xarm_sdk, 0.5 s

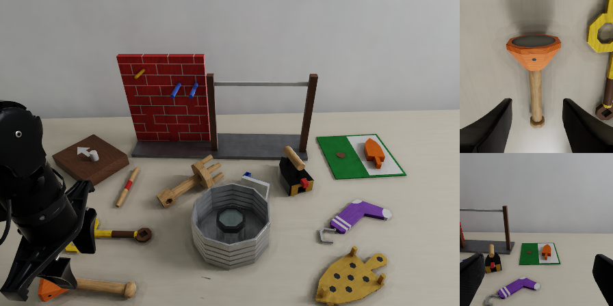R 189 -299 236, 100 1 -7, 1 -100 0, 100. L 246 198 74, 0 -4 -100, 99 -12 0, 47. Camera 5 -20 452, 78 1 -62, 0 -100 -2
right.set_servo_cartesian([188.6, -299.5, 235.6, -178.1, -85.8, -1.4])
right.set_gripper_position(850)
left.set_servo_cartesian([245.7, 197.8, 73.5, 180.0, 2.2, 83.3])
left.set_gripper_position(396)

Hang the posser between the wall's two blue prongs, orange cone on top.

left.set_servo_cartesian([243.8, 191.6, 23.2, 180.0, 2.2, 86.2])
left.set_gripper_position(263)
